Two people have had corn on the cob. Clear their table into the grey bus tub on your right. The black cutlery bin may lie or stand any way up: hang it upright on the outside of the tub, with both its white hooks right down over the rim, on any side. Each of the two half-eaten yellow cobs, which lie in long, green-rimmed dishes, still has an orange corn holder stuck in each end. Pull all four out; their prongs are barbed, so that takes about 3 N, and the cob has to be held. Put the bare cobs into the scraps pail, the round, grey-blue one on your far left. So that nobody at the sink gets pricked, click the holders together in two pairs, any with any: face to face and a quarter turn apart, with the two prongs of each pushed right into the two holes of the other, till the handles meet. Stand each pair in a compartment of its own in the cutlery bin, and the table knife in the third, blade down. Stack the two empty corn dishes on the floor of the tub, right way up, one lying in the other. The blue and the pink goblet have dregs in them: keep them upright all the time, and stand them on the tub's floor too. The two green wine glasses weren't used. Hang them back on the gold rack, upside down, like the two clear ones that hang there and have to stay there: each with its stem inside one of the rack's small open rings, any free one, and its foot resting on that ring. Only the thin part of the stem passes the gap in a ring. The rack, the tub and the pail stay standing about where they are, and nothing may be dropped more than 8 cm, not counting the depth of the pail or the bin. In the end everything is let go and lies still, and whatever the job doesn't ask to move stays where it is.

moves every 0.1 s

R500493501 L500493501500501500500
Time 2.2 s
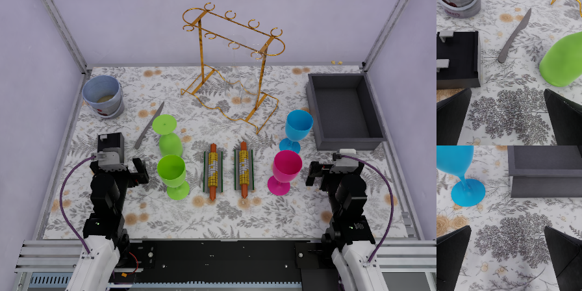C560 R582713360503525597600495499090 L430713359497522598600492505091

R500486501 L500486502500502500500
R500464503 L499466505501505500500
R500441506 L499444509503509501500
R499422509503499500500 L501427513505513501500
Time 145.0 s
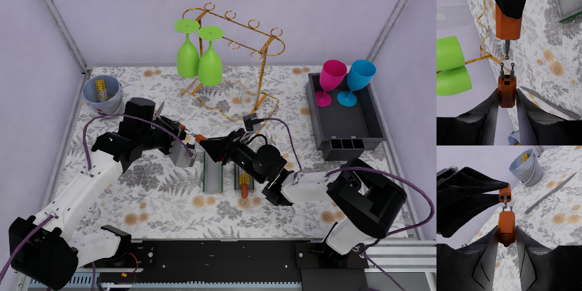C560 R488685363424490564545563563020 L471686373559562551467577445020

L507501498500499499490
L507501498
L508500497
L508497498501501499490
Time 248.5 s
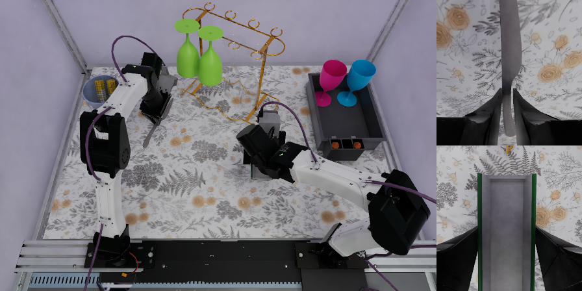C560 R532709367502567574600498499064 L446721402508597522592501462013

R526479514501497501490 L513476473496488496490
R525483513501495500490 L513476473495487496490
R526487513500494500490 L514473474495486495490
R533486517500495500490 L517471473495484495490
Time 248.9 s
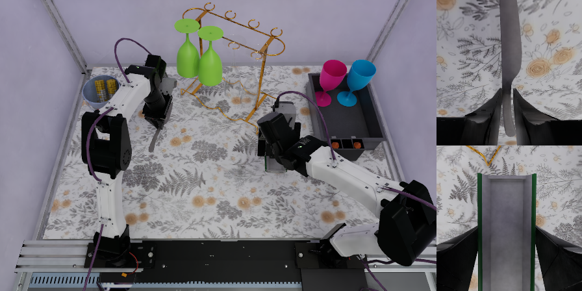C560 R545705372503568574600497498064 L449721397507598516597497475013

R526484516502496501490 L515470477496487495490
R523482517503495502490 L516468478496486495490
R522483518503494502490 L516467479496485494490
R529481522503494503490 L519465478496483494490
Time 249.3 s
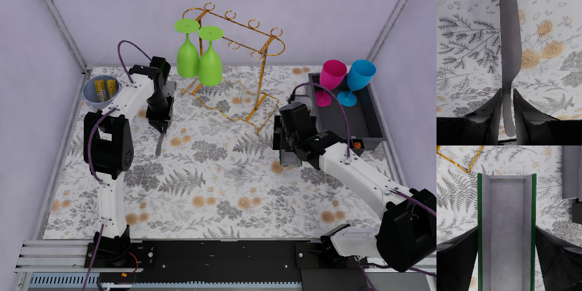C560 R556704376504570572600497497064 L453720393506599510599495488013

R523481521504495503490 L517466481498486494490
R520477523506494503490 L518467480497486493490
R519474526507493503490 L519466480497485493490
R525471531508493503490 L521464478496483492490
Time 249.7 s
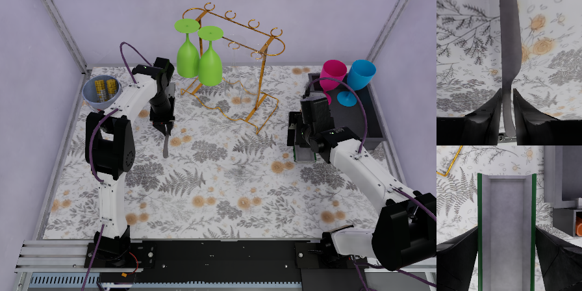C560 R566704379504572569600497497064 L457720390507600507600493502013

R521470531509495503490 L519464480497486493490
R520472533509494503490 L520464480497486493490
R520475534507493502490 L520463479497485492490
R527476537507493502490 L521463477496483492490
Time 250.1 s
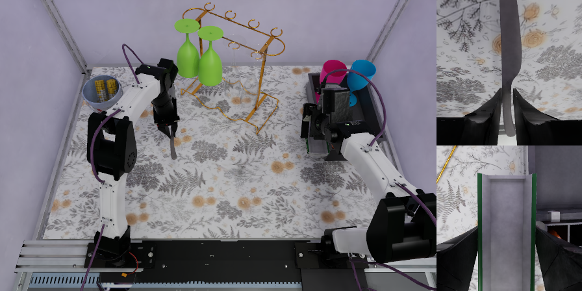C560 R576702385503572570600498497064 L461718387508600503599492515013

R523476534508494501490 L518464479497486492490
R522477533508493501490 L519464478497486492490
R522477535508493501490 L520465476496485492490
R528476540508493501490 L521466474494484492490
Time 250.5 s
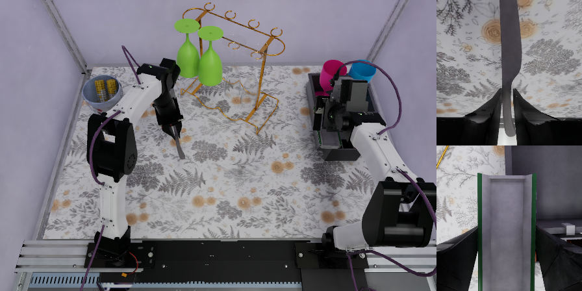C560 R585701391502572569600499498064 L465716385511599501595489528013

R525477535508495501490 L518468475495487493490
R525479534508494500490 L518469473494486493490
R524481535508493501490 L518470472493485493490
R531481540508494501490 L519469470492483493490
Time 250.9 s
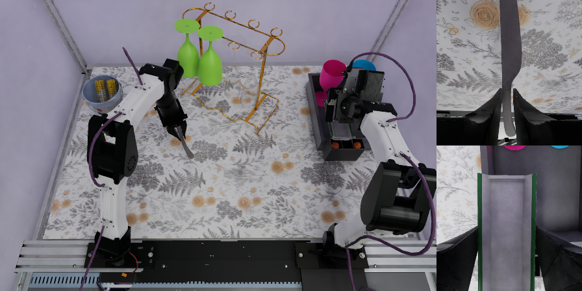C560 R594700398501572570600500498064 L470714382514599499591488540013

R526482534508495500490 L516471471493486493490
R525485534508495500490 L517472470492485493490
R524486535508494499490 L518472468491483492490
R526486539508494500490 L519471468491482492490
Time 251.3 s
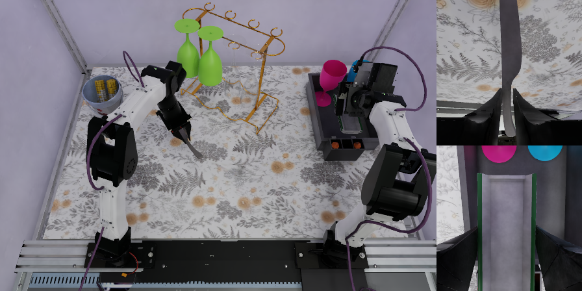C560 R603702405501572569600500499064 L474712378517598496584488553013

R526494535509495499490 L523469465489479491490
R519501529509495498490 L527468463488477491490
R509500523510495498490 L529468461487474490490
R504498520510495498490 L530468460486473490490
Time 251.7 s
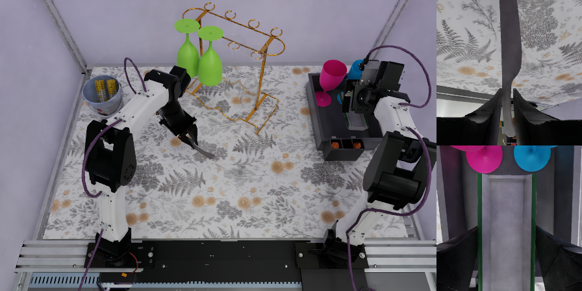C560 R609705410501571570600499499064 L480710372523597491571490569013

R502496516509496499490 L530468462486472490490
R501493514508496500490 L528468468488473490490
R501491514507497500490 L523471473490478490490
R501491513507497500490 L520472477492481491490
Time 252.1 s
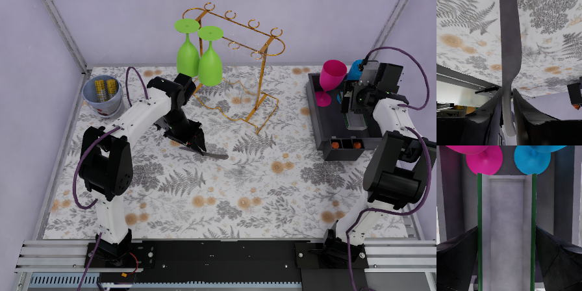C560 R609706411501570572600499500064 L487707365529595487554495584013

R502492512506497500490 L518474480493484491490
R501492511506497500490 L516475481494486492490
R501493510505497500490 L514476480494488492490
R501493507504498500490 L513476481495489492490
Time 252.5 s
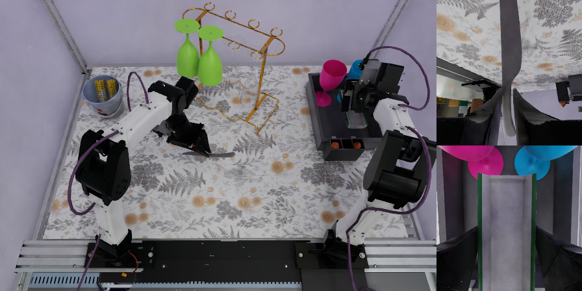C560 R609705413499567574600499502064 L490706363532594487543498590013

R501494505 L510476483496492493490
R501495503 L510476483496492493490
R501496502 L510477483496492493490
R500497501 L509478483496493493490
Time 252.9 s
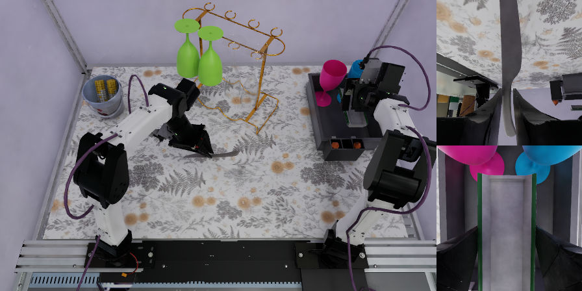C560 R609705414498566575600499503064 L492705361534593487536500593013

R500497501 L507478484497495493490
R501497501 L505478486497497493490
R501497501 L504479487498498494490
R500497501 L503479487498499494490
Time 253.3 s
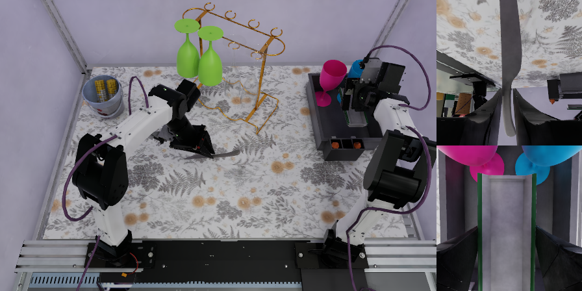C560 R609704414498566575600499503064 L493704361536592487533500594013

L503480487498500494490
L502481488498500495490
L501487490499500497490
L500495492
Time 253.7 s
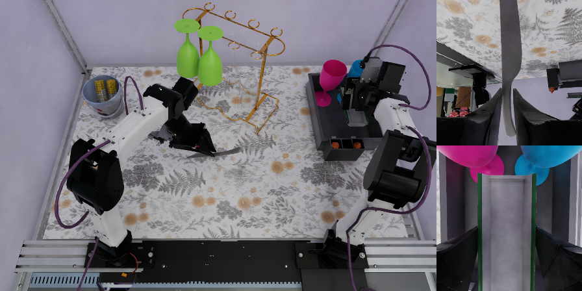C560 R609704414498565576600499503064 L494699359541590489533497594013

L499501495
L499504497
L498504499
L499504500
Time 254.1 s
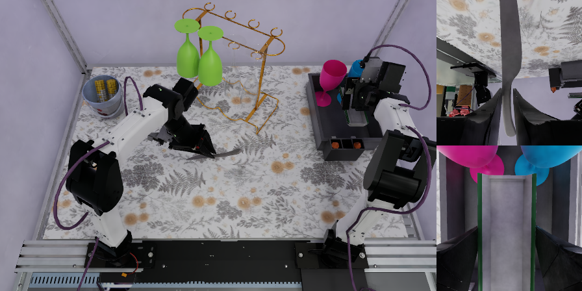C560 R609704414498565576600499503064 L494699358541590487533498594013

L499503501
L500503502
L500502502
L500502501
L500502501
L500502501
L500502502
L500502502
L500502501
L500502501
L500502501
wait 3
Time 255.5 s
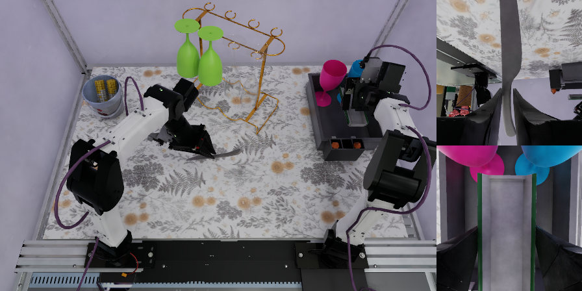C560 R609704414498566575600499503064 L494699358540591487533499594013

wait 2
R500504500
R500508500
R500519499
R500530499
R500542498499500501490
R499551497
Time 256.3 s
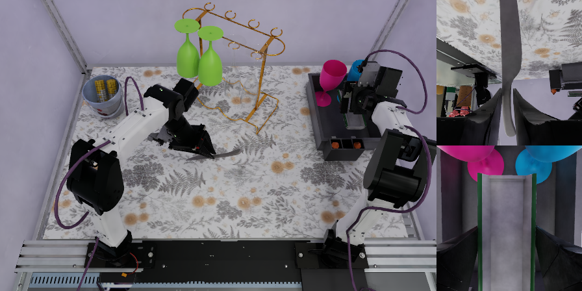C560 R609710414498566575600499503064 L494699358540591487533499594013

R500552498
R500551499499500500490
R501544500
R502538502
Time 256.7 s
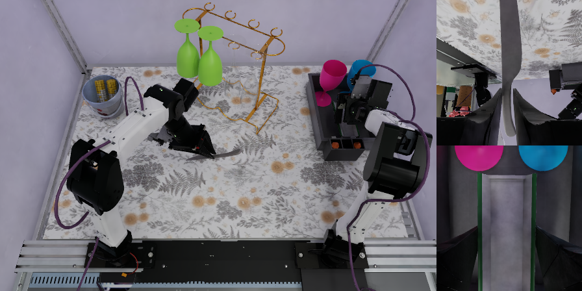C560 R609723413498568573600500503064 L494699358540591487533499594013

R502531502
R502526502503500499490
R502521501503500499490
R501518500
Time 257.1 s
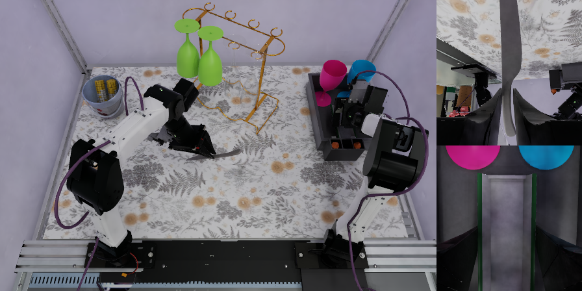C560 R609729414498567575600500503064 L494699358540591487533499594013

R501514498
R500512497
R500512495500500500522
R500513494499500500522
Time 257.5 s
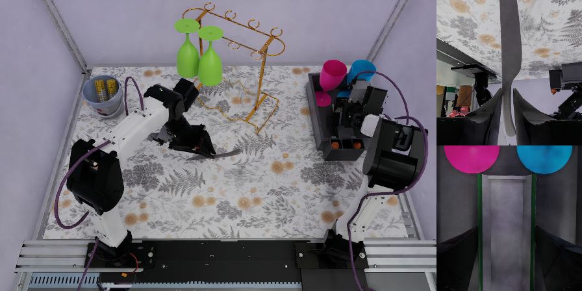C560 R610729415499565576600499503074 L494699358540591487533499594013

R499513494499500500520
R499514492
R499511494
R500507496
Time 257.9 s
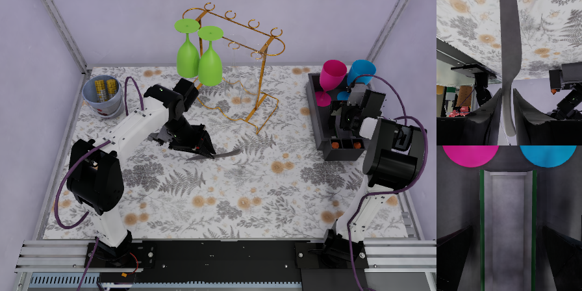C560 R609732414499565576600499503085 L494699358540591487533499594013

R501503498
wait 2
R501498499
R500495499
R500488500
R500481500
R500470500
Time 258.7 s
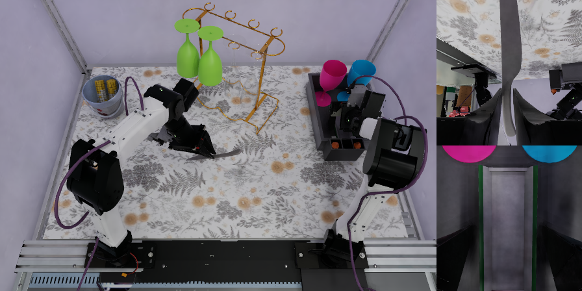C560 R609733413498567574600500503085 L494699358540591487533499594013

R500457501
R501441504
R502431505504500499500
R501429504503500499500
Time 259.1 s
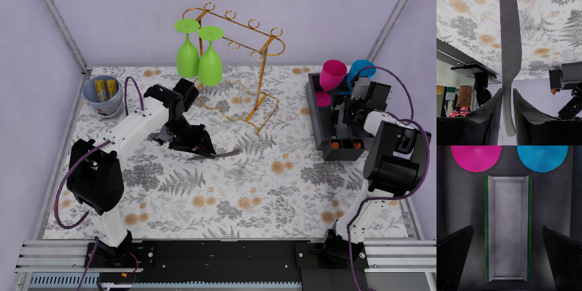C560 R610722414498566575600499503085 L494699358540591487533499594013

R500433500
R494440493500500501500
R488445487499501503500
R477453478499502506500
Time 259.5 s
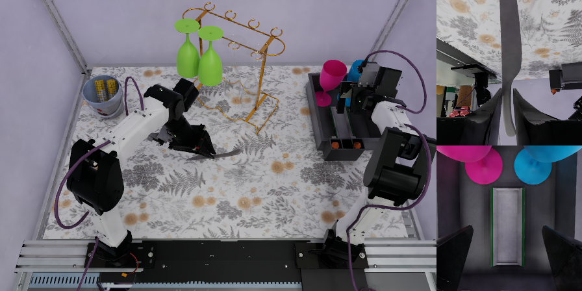C560 R609708414499566575600499502085 L494699358540591487533499594013

R467458474500503509500
R463464473500503511500
R456472470500503512500
R453481468498503514500
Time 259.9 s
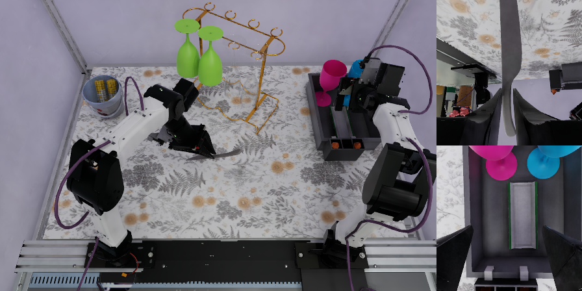C560 R602698407496564576600506500085 L494699358540591487533499594013

R452486465497504515500
R463487473498504512500
R464485474499504512500
R463484473499505512500
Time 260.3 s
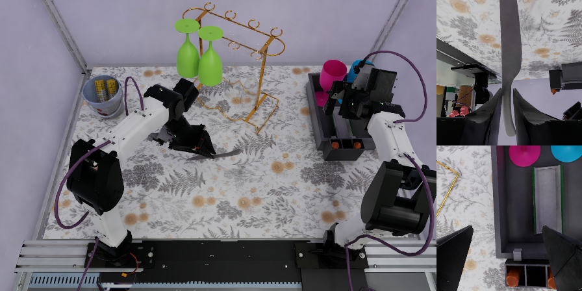C560 R593696401492565576599515498085 L494699358540591487533499594013

R457484468498505514500
R465485473499504511500
R466484473499504511500
R467487472498505512500
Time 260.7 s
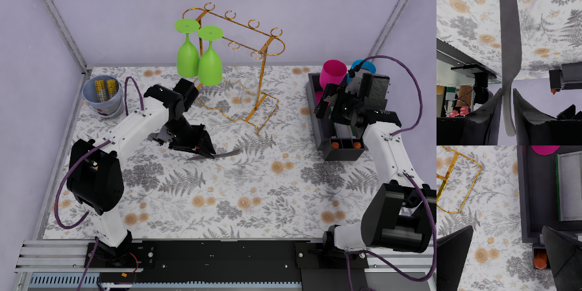C560 R582692393486563576597526496085 L494699358540591487533499594013

R460489468497505513500
R467490473497504511500
R468488473498505511485
R468488472498506512485
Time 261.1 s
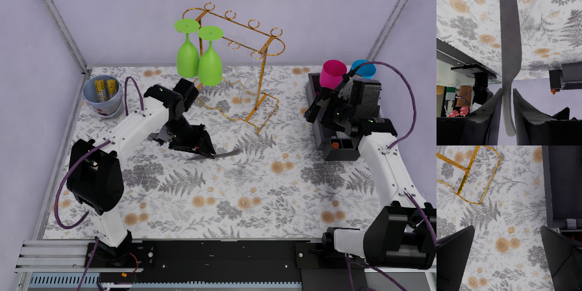C560 R572689386482562576594535494076 L494699358540591487533499594013

R462490467497506513488
R469490472497505511500
R471489473498506511500
R472490473497507511500
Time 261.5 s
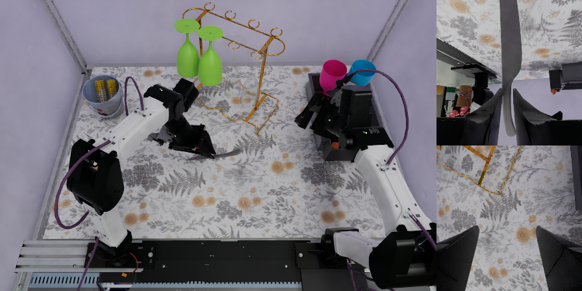C560 R562685379478560577590544492070 L494699358540591487533499594013

R465492468496506512500
R473492473497506510500
R475491474497507510500
R475492473496508511500
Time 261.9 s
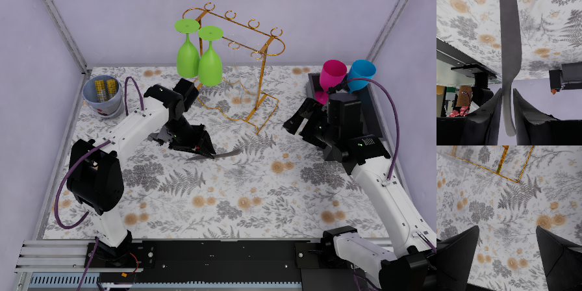C560 R552682372474559576585552490070 L494699358540591487533499594013

R468492469496507512500
R476494474497507510500
R478493475497508510500
R478493475497509510500
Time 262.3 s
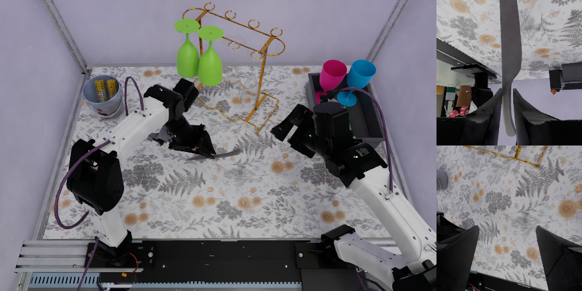C560 R542679364469557576579559488070 L494699358540591487533499594013

R471492471497509511500
R479493476497508509500
R482493479497510509500
R482493480497511509500
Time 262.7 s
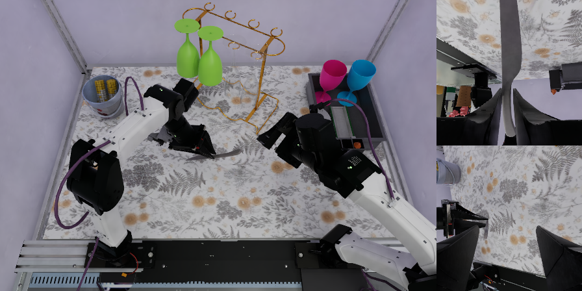C560 R532678356466556576574566485070 L494699358540591487533499594013

R476491477498510510500
R472494480499509510500
R475498490500510509500
R478506501500510506500
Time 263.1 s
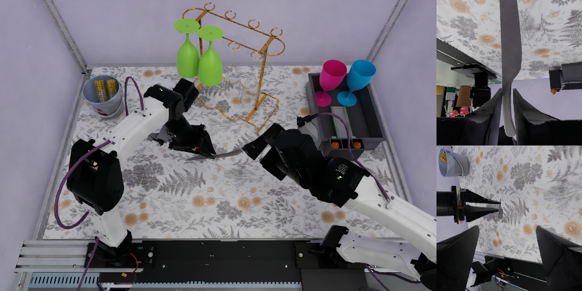C560 R522678349463555575569570482070 L494699358540591487533499594013

R479512509501509504500
R480514512502507504500
R481513511502506503500
R486504507503504504500
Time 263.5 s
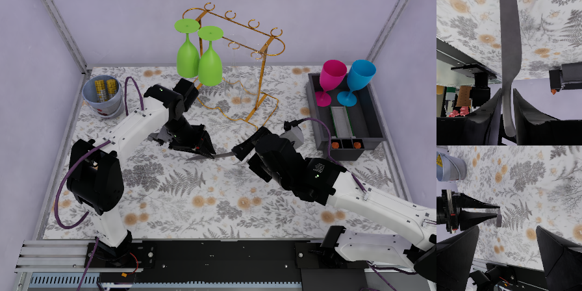C560 R516685351466556576568570478070 L494699358540591487533499594013

R486501506503504504500
R488501505503503504500
R489503505503503503500
R490505504502503502500
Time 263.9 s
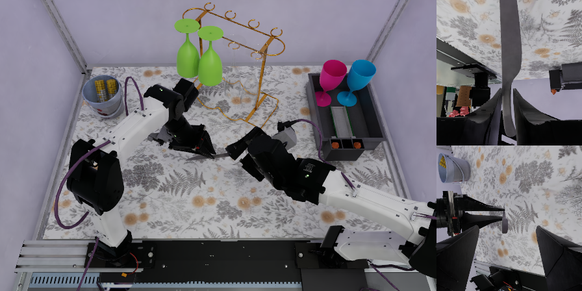C560 R512686353465554577566572479070 L494699358540591487533499594013

R492502503502503502500
R491501503502503502500
R492501502502502502500
R494501501502502501500
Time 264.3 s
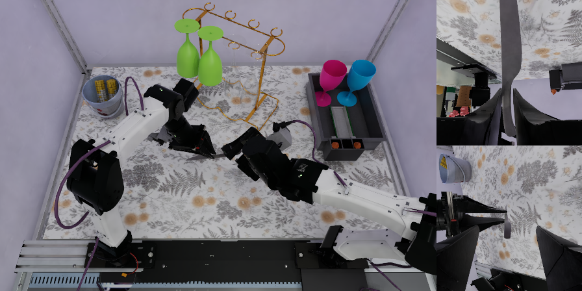C560 R509688354465553577565573479070 L494699358540591487533499594013

R495501501
R495501501
R496501501
hold
